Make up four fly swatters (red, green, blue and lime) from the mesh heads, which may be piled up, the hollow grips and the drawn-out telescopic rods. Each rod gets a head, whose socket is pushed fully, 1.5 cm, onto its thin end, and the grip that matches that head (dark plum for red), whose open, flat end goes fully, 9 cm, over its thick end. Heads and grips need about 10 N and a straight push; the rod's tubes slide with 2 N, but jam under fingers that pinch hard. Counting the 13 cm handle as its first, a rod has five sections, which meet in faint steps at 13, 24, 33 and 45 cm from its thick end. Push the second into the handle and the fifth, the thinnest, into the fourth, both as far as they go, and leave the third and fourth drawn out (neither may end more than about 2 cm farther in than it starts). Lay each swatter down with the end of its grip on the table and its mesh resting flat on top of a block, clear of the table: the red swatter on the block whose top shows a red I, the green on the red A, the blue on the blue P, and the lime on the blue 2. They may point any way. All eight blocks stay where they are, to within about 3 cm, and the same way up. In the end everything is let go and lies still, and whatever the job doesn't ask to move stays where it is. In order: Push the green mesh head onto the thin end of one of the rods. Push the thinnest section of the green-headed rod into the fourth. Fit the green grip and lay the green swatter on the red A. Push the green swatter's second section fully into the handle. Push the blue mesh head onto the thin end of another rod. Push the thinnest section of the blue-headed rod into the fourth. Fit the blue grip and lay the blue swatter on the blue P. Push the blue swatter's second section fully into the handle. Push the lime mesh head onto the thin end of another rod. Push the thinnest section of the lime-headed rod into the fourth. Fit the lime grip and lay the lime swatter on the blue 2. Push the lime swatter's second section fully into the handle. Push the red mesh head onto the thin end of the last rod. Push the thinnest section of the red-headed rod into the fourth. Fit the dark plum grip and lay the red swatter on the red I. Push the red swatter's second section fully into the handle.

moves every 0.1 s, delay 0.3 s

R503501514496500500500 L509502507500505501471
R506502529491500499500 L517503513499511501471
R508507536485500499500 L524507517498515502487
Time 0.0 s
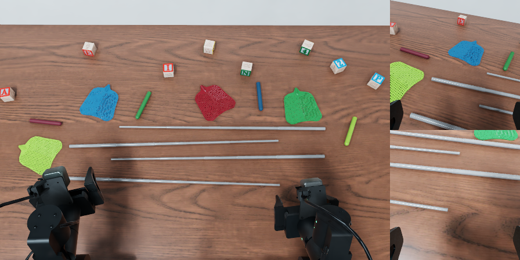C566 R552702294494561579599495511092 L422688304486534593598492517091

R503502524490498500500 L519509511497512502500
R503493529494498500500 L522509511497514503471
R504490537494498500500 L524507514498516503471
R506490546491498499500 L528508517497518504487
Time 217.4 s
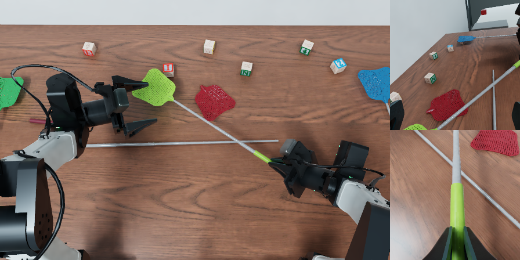C566 R542707316429550550558502581012 L469677345596509526524515404090

R525498493505505501490 L492541510486487503500
R530497494504507501490 L493528509490487503500
R539497495505510501490 L493526510491487504500
R527496497506506500490 L492527509490487504500
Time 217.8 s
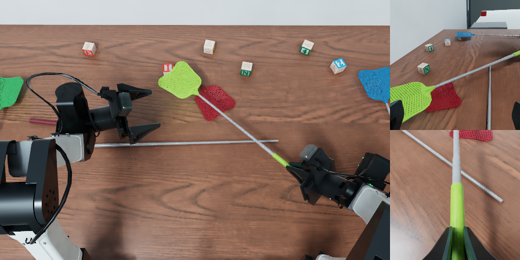C566 R553708313435549558568502574012 L469687345596509525525507403090

R527496497506506500490 L492528510491487504500
R531496496505508501490 L492524510493488504500
R540496496505511501490 L493516511496490504500
R527495497505507501490 L494508510499492503500
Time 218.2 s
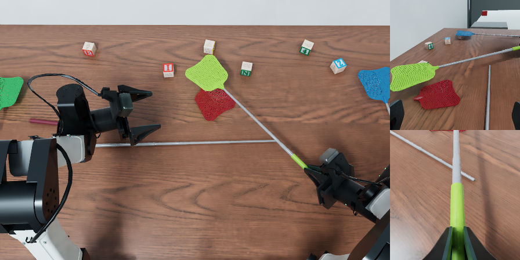C566 R564709312442549565575501566012 L469689345596510527527503404090

R526496497505507501490 L495505508500494502500
R530496496504509501490 L496503506500496502500
R539496495504512502490 L498502503
R527496496504509502490 L499500502
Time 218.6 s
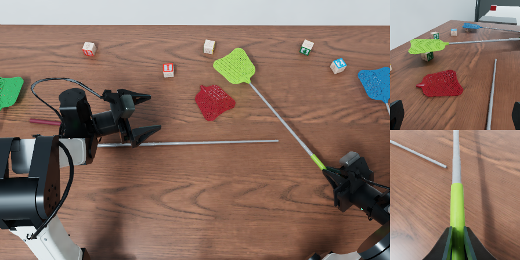C566 R576709311450548572582500557012 L468693347593513533533501406090

R526496496504509502490 L499498501
R530496496503510503490 L500498500
R541496496504513502490 L501498500
R529496497504509502490 L501498500
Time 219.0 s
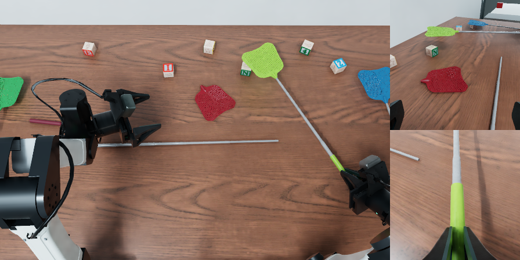C566 R587710310459548578588500547012 L468694347592515535536500407090

R528496496503510504490 L500498500
R532496496503511504490 L500498500
R540496495503514504490 L500498500
R528496496503510504490 L501498500
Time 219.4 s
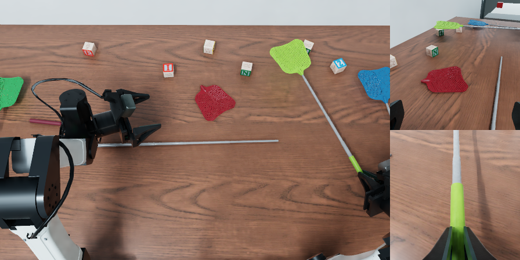C566 R598710309468548582593499537012 L468694347592515535535500406090

R522501496503509505490 L501498500
R520505496503508504490 L500498500
R520506496502509505490 L500498500
R514503496502507505490 L500498500
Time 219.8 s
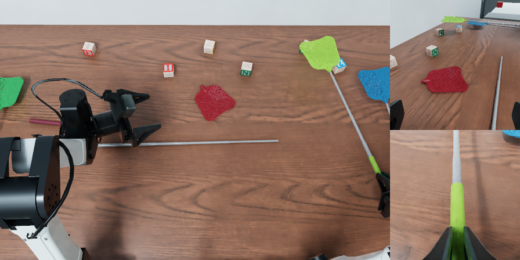C566 R609710308478547586597497526012 L468694347592515535535501406090

R508505496502505505490 L501498500
R504508496502503504490 L500498500
R501509496502502503490 L500498500
R500508497502501503490 L500498500
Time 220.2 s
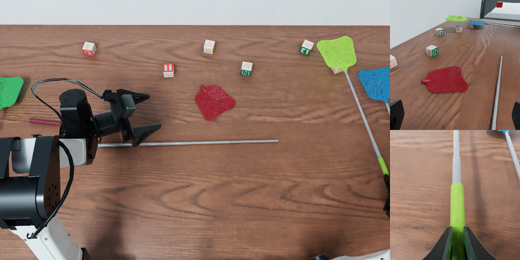C566 R615713308484546587598498519012 L468694347593515535535501406090

R499507496502501503490 L500498501
R498508496502501503490 L500498501
R499507496 L500498501
R498505496502501503490 L500498501
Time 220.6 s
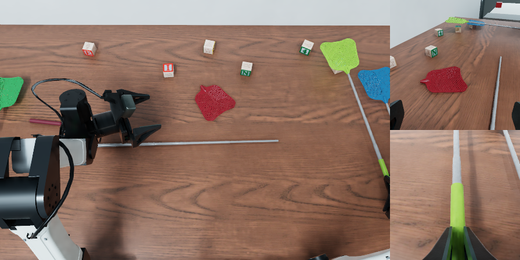C566 R615716308484546587598500518012 L468694347593515534535500406090

R497503496502501503490 L500498501
R497500496502501503490 L500498501
R497499496502501503490
R496499496502501503490
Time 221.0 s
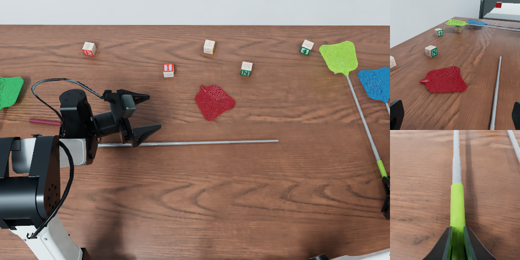C566 R616718308484546588598499518012 L468694347593515534535500406090

R496499496502501503490
R495500496501500503490
R495500497
R495501498
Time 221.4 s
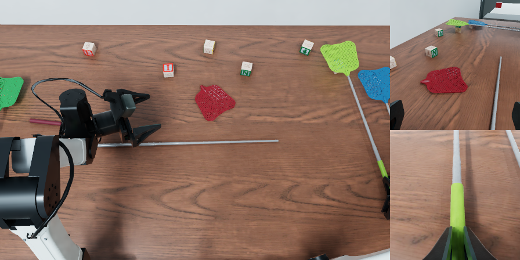C566 R616718308485545588598499517012 L468694347593515534535501406090

R496501499
R496502499
R497501499
hold
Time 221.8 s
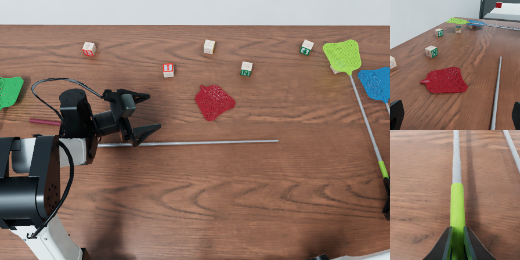C566 R616718308484544589599500517012 L468694347593515534535501406090

hold
hold
hold
hold
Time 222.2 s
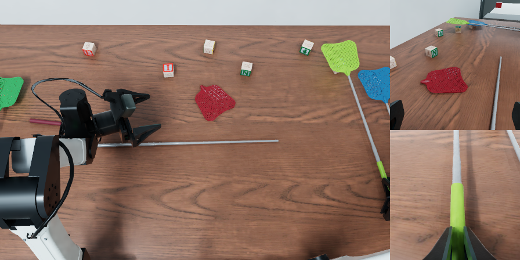C566 R615718307484544588598501518012 L468694347593515534535501406090

hold
R501503501
R501506502498500499490
R500506502
R501507503
R502508503
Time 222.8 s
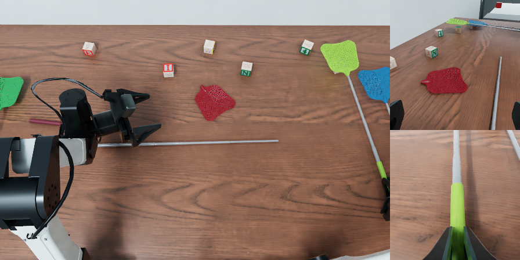C566 R615718307484544588598501518012 L468693347593515534535501406090

R501510503
R501510502
R500508502
R500506502
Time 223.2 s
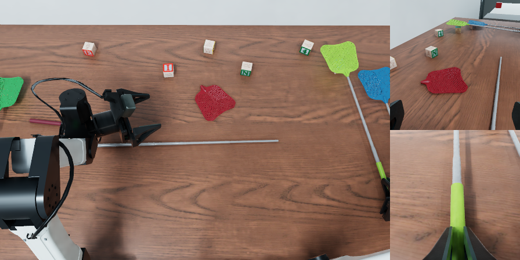C566 R616720307484544588598500518012 L468693347593515534535501406090

R501504502
R501503503
R500503503
R500503502
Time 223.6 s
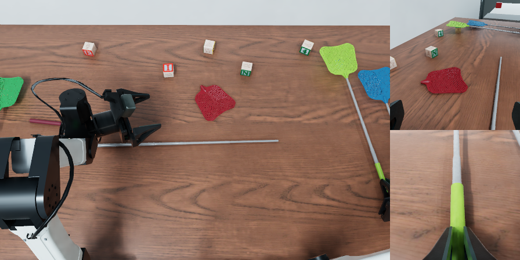C566 R615721307484544588598501518012 L468693347593515534535501406090

R499502502
hold
hold
hold
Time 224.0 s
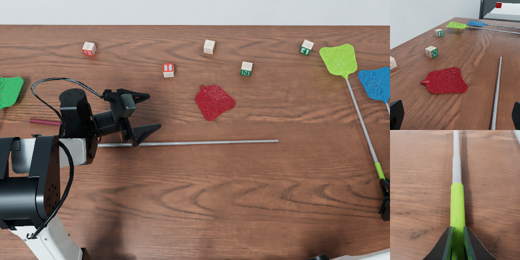C566 R616722308484546588598501517012 L468693347593515534535501406090

hold
hold
R500500500499500500519
R500500500499500500519
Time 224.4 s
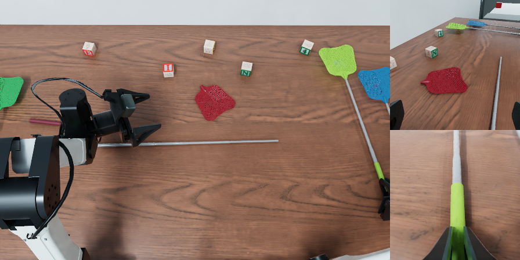C566 R616722308484546587599501517012 L468693347593515534535501406090

R500500500500500500515
hold
hold
hold
R501490499 L509508495498505505460
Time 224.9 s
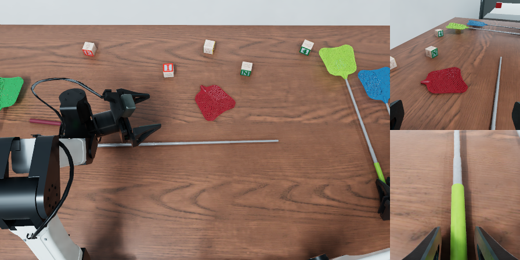C566 R615722308484546587598501517030 L468693347593515534535501406090

R500481499 L518516491497509511460
R499466502 L525516489503513515461
R501453504501500495500 L527515491510515517479
R502461505501500495500 L518511497512512514490
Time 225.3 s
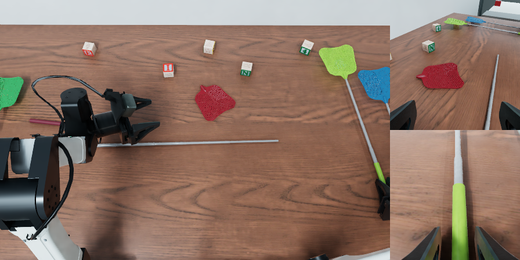C566 R614722308482546587598505517030 L469697345593521529532490406051

R491472511498499495530 L515513498512511513500
R479482516495498496530 L515518496508511514500
R473485516493498496515 L516521494505510513500
R472491516492499496532 L516523495504510513500
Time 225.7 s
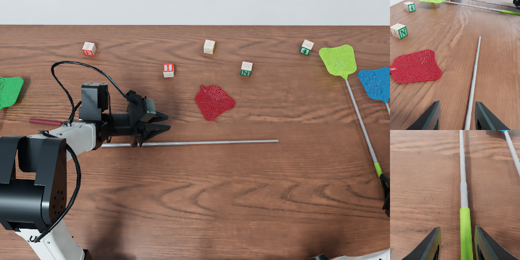C566 R613710309483546587598501518045 L477700342593534517519496402030

R472496516492500496532 L515528494501510513500
R469498518491500497515 L516530493499510513500
R480499511493502498500 L511526495500507510500
R481498512493502497500 L505521498500504507500
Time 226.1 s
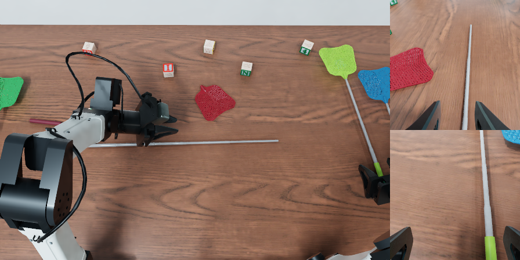C566 R601707316479552583597499525090 L482702339589545507508500400030

R477499514492502496500 L500517499499502504500
R470497518492500496500 L500516498498501503500
R482497512494502496500 L500516497498501502500
R483498512494503496500 L500516497497501502500
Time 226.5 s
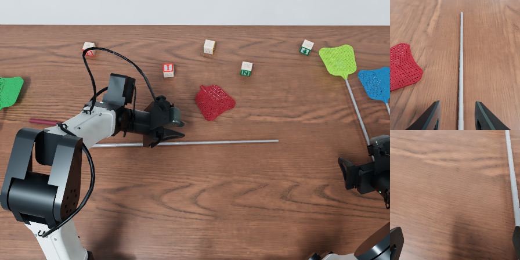C566 R591707322477559578596499529091 L485705339586551503502502400030

R479498515494503495500 L501513497
R471496519493501495500 L501507498
R483496513495503496500 L501502499
R486495515495504495500
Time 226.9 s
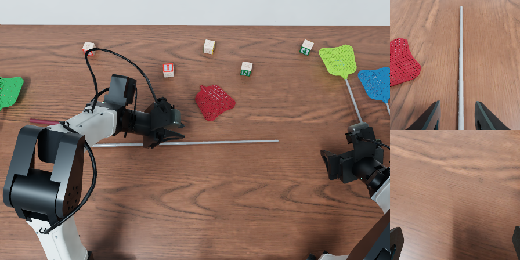C566 R580707327475565572594499533091 L485708338585552502502501400030

R483492519495503494500
R475489525495501494500
R487487522498503494500
R487489523497504494500
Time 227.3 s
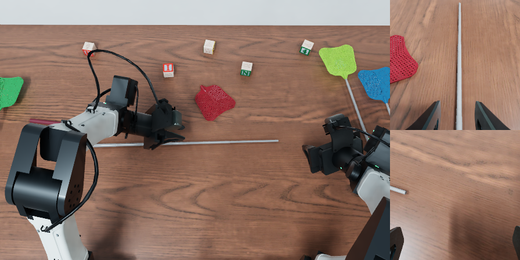C566 R569708331474571565593501536091 L485709338585553501501501400030

R482493523495503495500
R475492528494501494500
R486492522497502495500
R486492523497503495500
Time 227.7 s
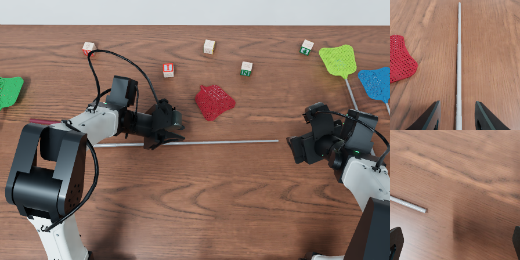C566 R560706337475575561592499540091 L485709338585553501501500400030

R481492524496502495500
R472491529495501494500
R483491524498502495500
R484491524498502495500
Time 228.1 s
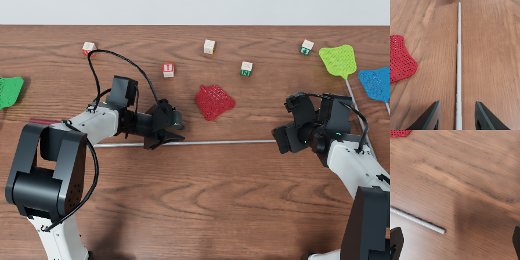C566 R551706342475581554591500542091 L485709338585553501501500400030

R481492524497502494500
R471491529496500494500
R480491524499501495500
R481491525499501496500
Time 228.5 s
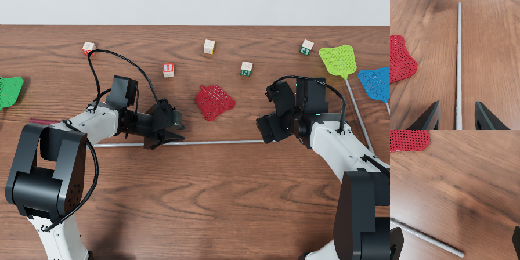C566 R542706348476585547589500545091 L485709338585553501501500400030

R479492525497501495500
R470491530497499495500
R478491524499500496500
R479491524499500496500
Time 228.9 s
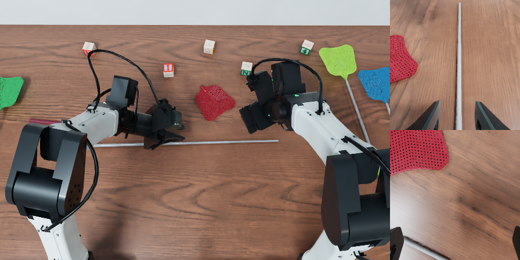C566 R532705353478589540588500548091 L485709338585553501501500400030

R477492525497500495500
R469492530497499495500
R477493524499500496500
R478493524500500496500
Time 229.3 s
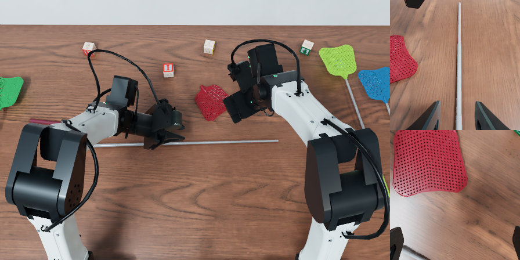C566 R522704359478592533586502551091 L485709338585553501501500400030

R478492524498500495500
R474493526499499495500
R476495523500499496500
R484500519500500497500
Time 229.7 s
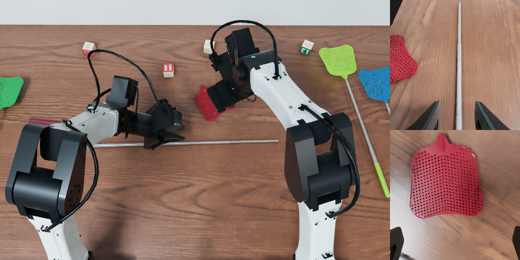C566 R513704365480594527585503553091 L485709338585553501501500400030

R491503517
R495506514501501497500
R496506510501500497500
R495504509501500497500
